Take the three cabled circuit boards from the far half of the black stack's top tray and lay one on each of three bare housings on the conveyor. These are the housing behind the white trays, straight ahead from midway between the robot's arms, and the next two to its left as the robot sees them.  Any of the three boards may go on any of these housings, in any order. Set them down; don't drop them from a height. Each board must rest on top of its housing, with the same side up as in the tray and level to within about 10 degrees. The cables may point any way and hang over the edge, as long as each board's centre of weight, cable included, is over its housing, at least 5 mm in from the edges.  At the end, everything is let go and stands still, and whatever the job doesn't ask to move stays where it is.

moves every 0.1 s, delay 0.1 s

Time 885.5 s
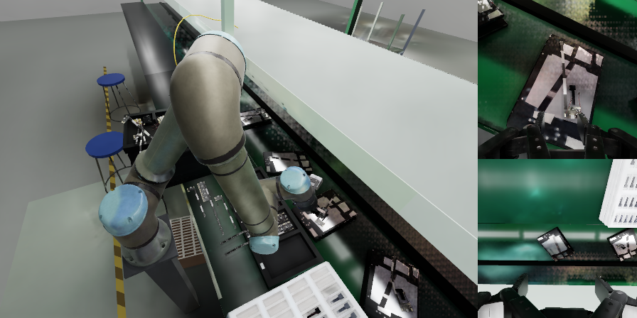C546 R606572166544588519460500592088 L572685365543588520572480433046

L444452533489483501500
L444456539487476501500
L444457541487474501500
L444460544486470501500
L443461544486470501500
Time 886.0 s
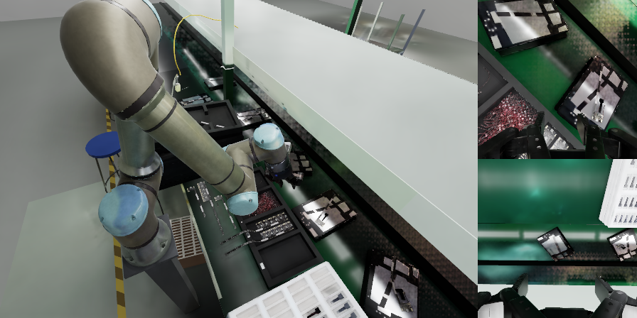C546 R606572166544588519460500592088 L547664381535592516589472464046

L443462544486468502500
L444461544487468502500
L445460545487467502500
L445460545488468503500
L443462546489468503500
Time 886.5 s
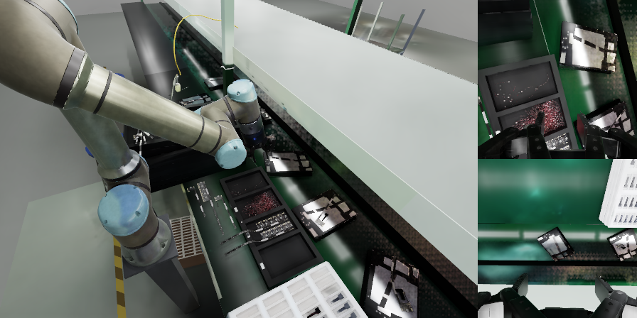C546 R606572166544588519460500592088 L522647401525596511595473517046

L442465545490468504500
L440470546491468504500
L439473547492469504500
L437480548493472504500
L436484548494473504500
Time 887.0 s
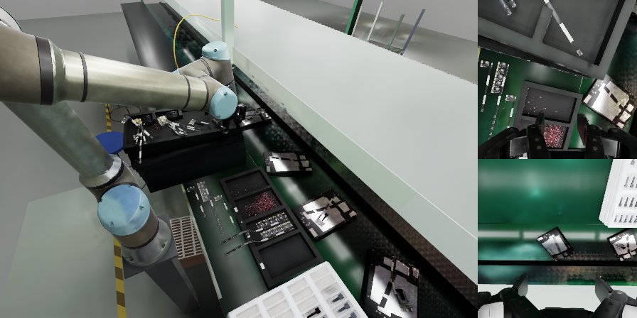C546 R606572166544588519460500592088 L495633421515599507576484563046

L435492547494475505500
L434495548495475505500
L435498547495476506500
L437497546496477506500
L447505538497481505500
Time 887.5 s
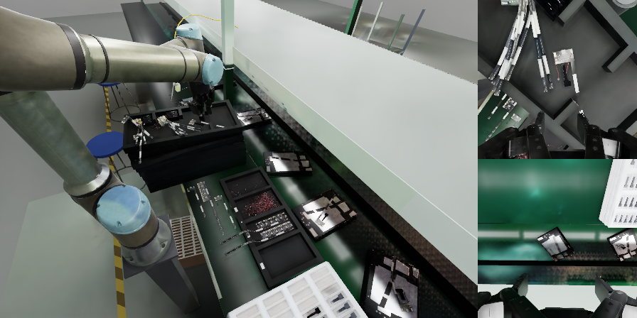C546 R606572166544588519460500592088 L466629443505600502546496589046

L455513531498485504500
L472528519498490502500
L483536513499494502500
L494535505
L497527502
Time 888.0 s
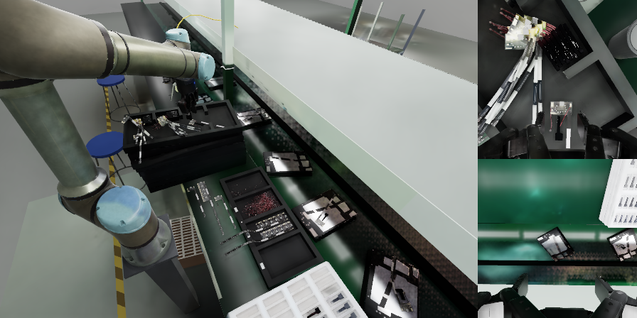C546 R606572166544588519460500592088 L451639453500600500529500596046

L499514500
L499507500
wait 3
L500501500
L500502500
L500503501
L500504501
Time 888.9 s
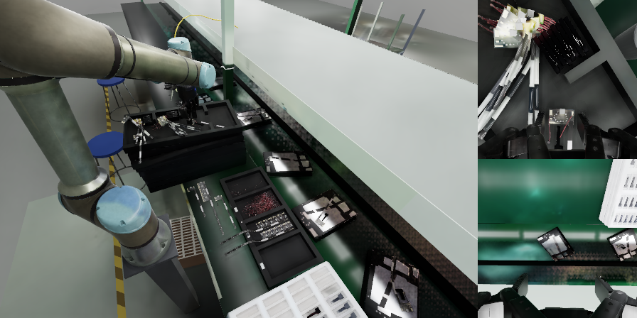C546 R606572166544588519460500592088 L451644454500600500529500596046

L499503500500501500500
L499502500
L499502500
L500502501
L500503500500501499500
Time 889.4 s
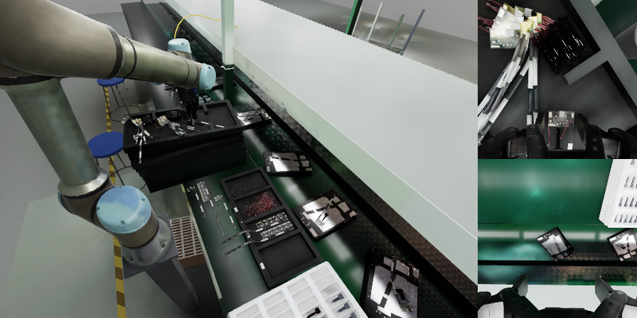C546 R606572166544588519460500592088 L450645454500600500529500596046

L500503500
L500503499
L500503500
L500502500
L500502500
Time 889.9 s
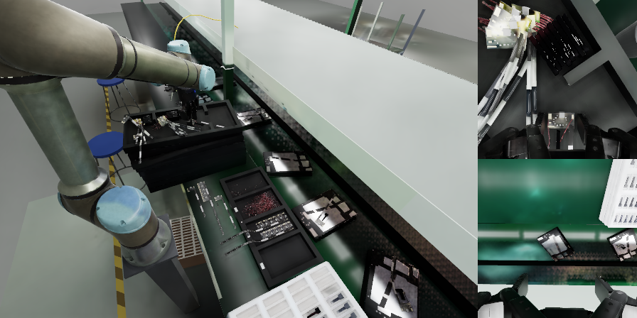C546 R606572166544588519460500592088 L450646454501600500530500595046

L500500500
hold
hold
hold
hold
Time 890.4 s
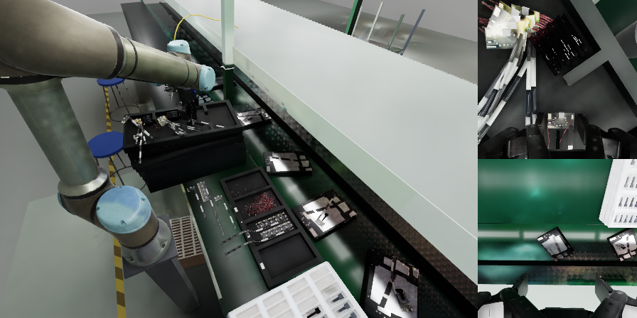C546 R606572166544588519460500592088 L450646454501600500530500595046

L500499500
L500499500500500500460
L500499500500500500460
L500500500500500500460
L500501499500500500468
L500500499500500500468
